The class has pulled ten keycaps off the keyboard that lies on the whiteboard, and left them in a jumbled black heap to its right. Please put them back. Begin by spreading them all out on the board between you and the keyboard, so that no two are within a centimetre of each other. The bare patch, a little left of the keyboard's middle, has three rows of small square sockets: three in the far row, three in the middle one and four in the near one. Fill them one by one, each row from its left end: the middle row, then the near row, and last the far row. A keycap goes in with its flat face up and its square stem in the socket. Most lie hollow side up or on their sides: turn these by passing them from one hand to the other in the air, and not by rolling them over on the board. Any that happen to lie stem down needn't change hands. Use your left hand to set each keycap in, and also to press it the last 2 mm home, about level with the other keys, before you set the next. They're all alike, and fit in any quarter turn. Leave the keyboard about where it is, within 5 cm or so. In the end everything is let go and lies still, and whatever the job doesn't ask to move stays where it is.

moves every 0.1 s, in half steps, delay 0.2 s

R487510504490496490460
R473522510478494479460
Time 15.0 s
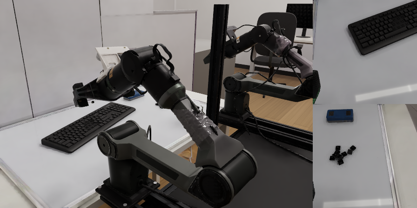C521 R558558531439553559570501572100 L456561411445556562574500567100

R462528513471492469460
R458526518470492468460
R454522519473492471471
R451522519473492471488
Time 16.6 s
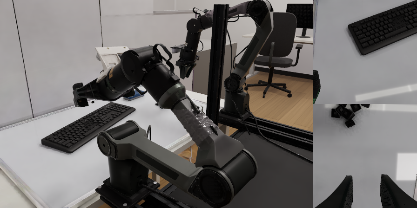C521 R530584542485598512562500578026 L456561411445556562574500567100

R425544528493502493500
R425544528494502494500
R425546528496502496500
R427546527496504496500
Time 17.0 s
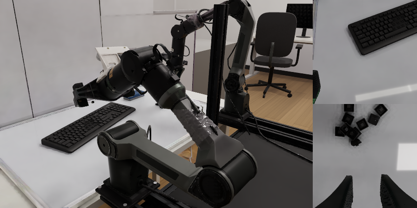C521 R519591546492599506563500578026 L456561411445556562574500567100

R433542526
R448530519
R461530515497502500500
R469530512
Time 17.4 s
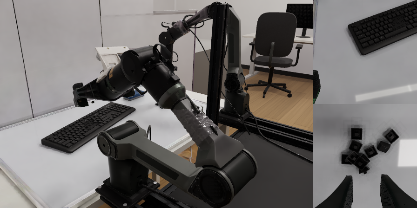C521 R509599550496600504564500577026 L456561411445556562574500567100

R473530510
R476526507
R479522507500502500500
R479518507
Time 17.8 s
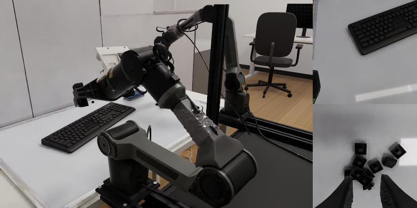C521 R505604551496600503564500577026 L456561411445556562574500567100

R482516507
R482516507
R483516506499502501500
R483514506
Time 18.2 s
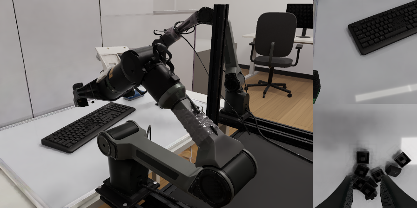C521 R503607552497600502565500576026 L456561411445556562574500567100

R487508504
R490504504
R492500503
R492500503
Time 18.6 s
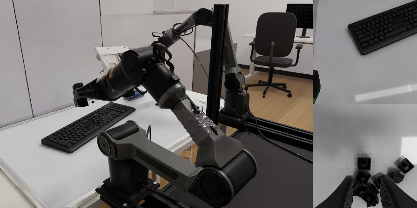C521 R502609552497600502565500576026 L456561411445556562574500567100

R492500503
R493502504
R494502503
hold
hold
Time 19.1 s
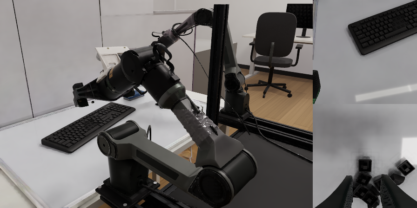C521 R501609553497600502565501576026 L456561411445556562574500567100

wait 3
R499518499499500496500
R497532500499502496500
R497538500497502494500
R497530500
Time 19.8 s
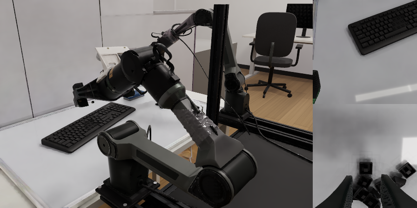C521 R501611553497600502566501575026 L456561411445556562574500567100

R497524500499502496500
R497520500
R500518500
R500518500500498497500
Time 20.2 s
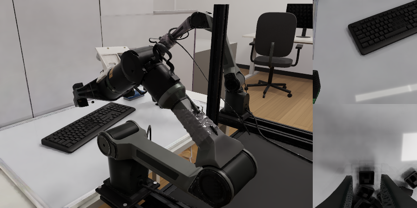C521 R500616553500600500567500574026 L456561411445556562574500567100

R501518499
R503520497499498496500
R501514499
R500508500
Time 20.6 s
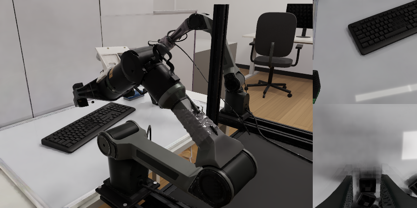C521 R500619553501600499567500574026 L456561411445556562574500567100

hold
hold
hold
hold
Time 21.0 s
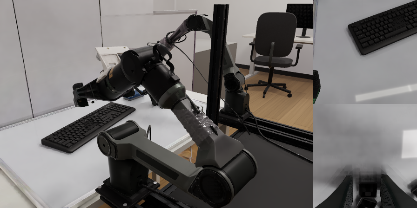C521 R500620552502600499567500574026 L456561411445556562574500567100

R501500499500498500484
R501500499500498500484
R503500500500500500491
R503500500500500500495
R503500500500500500495
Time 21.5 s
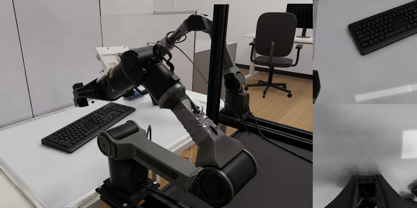C521 R500620552502600499567500574016 L456561411445556562574500567100

R503500500500500500495
R501472499500500500505
R501444499
R503422500
R500410500
R501436499
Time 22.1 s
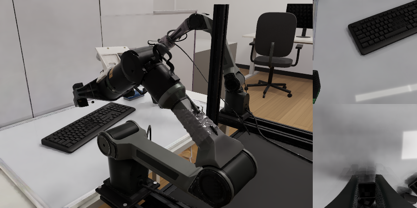C521 R500616553501600499567500574015 L456561411445556562574500567100

R503466497
R503486497
R503492497
R501492499
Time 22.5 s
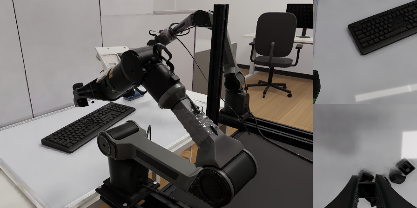C521 R500608553501600500567500574015 L456561411445556562574500567100

R501492499
R501494499
R500494500
hold
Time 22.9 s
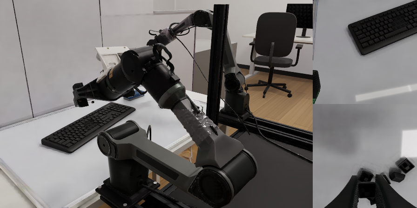C521 R500607553501600499567500574015 L456561411445556562574500567100

hold
hold
hold
hold
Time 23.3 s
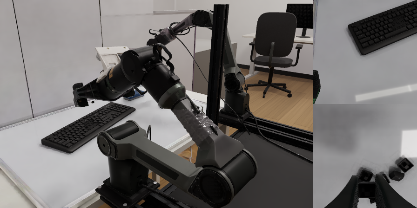C521 R500607553501600499567500574015 L456561411445556562574500567100

R492504470500496500500
R485506441501494501500
R485510432501492501500
R486514425501494501500
R485516424503494503500
R486514434503496503500
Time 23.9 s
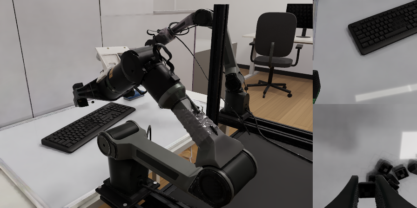C521 R497607544501600499563500577015 L456561411445556562574500567100

R485516430504494504500
R485516427506492503500
R486516434504492501500
R489528445504494501500
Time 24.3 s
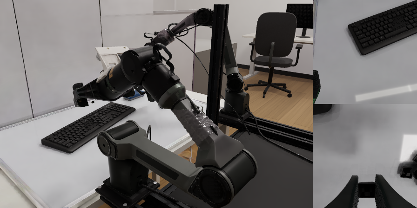C521 R494608532500600500560500580015 L456561411445556562574500567100

R494538460503496503500
R498544470503496500500
R500544477
R500538480501496499500
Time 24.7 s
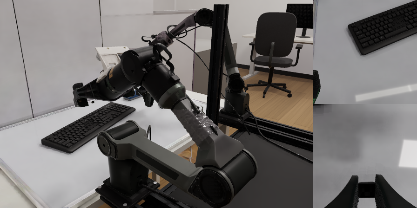C521 R491610522497600502556500583015 L456561411445556562574500567100

R503530486
R506530494
R507530498
R507532501
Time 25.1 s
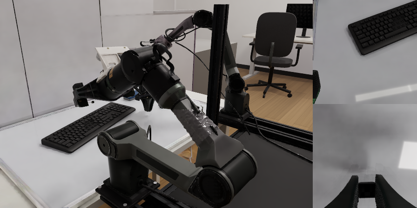C521 R490614519497600502555500584015 L456561411445556562574500567100

R507534501
R507534501
R507526501
R507520501
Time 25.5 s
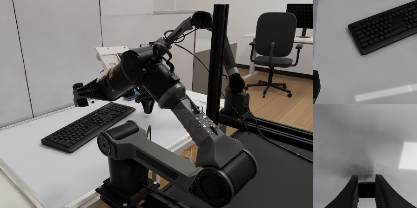C521 R490617519496600502555500584015 L456561411445556562574500567100

R507516501
R507516501
R509516503
R509514503
R507512501
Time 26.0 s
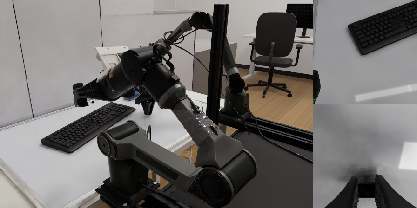C521 R490618519496600502555500584015 L456561411445556562574500567100

R504508501
R503504500
hold
hold
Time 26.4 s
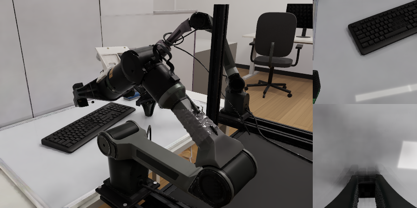C521 R491620519498600503555499584015 L456561411445556562574500567100

hold
hold
R500500500501500501514
R500500500501500501509
hold
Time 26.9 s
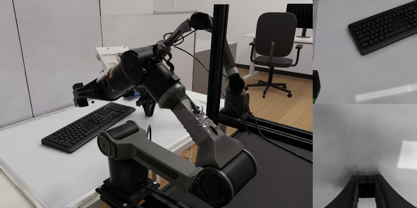C521 R491620519498600503555499584018 L456561411445556562574500567100

hold
R497496500
hold
R500460506497512500500
R503424508496526499500
R512414534491540497500
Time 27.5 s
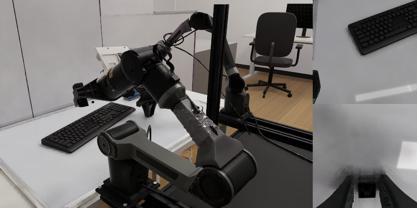C521 R492620519497600503555499583025 L456561411445556562574500567100

R521422559489548497500
R529452576489550497500
R534472580490548496500
R526484562491536497500
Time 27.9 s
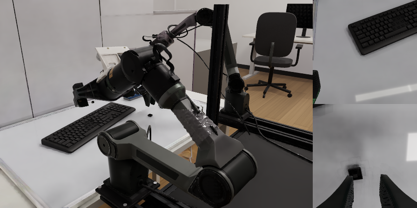C521 R494609525498600501570500572025 L456561411445556562574500567100

R524488562490536499500
R524488568490538499500
R519490561492534500500
R522490563492534500500
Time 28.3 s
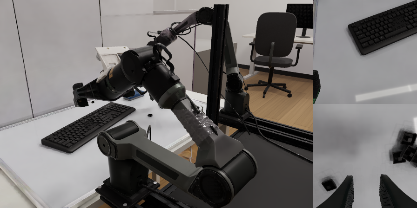C521 R500607536500600497584501555025 L456561411445556562574500567100

R525492569490536499500
R521494559490532499500
R524498559491534497500
R522500555491532497500
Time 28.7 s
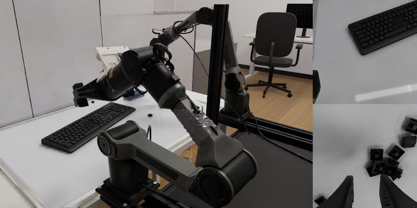C521 R504606547499600494592503538025 L456561411445556562574500567100

R522500555491532497500
R515498539493524499500
R510506530493518499500
R507512521493516499500
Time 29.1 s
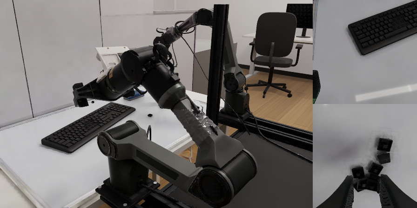C521 R508606555499600492597502522025 L456561411445556562574500567100

R509516520493514499500
R507514518494512500500
R503512517496512501500
R500510517496510501500
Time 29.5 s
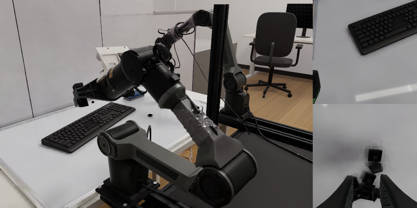C521 R511608559500599490599502515025 L456561411445556562574500567100

R500510517497510503500
R500510517497510503500
R497508514497510503500
R496506510499506501500
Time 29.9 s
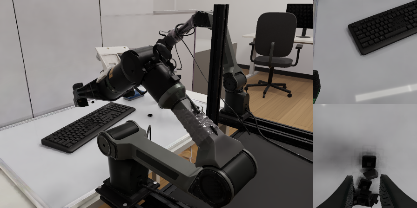C521 R512610560500599488599501511025 L456561411445556562574500567100

R496502507
R494500506
R494498506
R494500506
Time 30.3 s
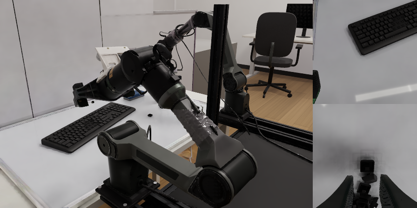C521 R512611561500599487600501509025 L456561411445556562574500567100

R496500504
R497500503
hold
hold
hold
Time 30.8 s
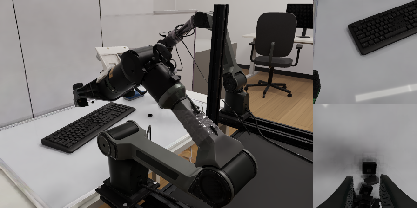C521 R512611561499599487600502508025 L456561411445556562574500567100

hold
R503516500496502499500
R504530499494502497500
R506536497494502494500
R503528497
R503524497497500497500
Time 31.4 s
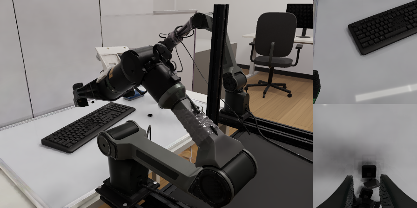C521 R512613561500599485600501506025 L456561411445556562574500567100

R500520497
R501518496497498497500
R503518494
R503518494497498497500
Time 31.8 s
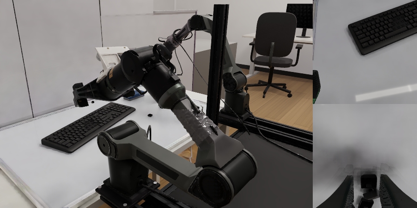C521 R512617561501599484600500506025 L456561411445556562574500567100

R500518494497498497500
R500514494
R499506496
hold
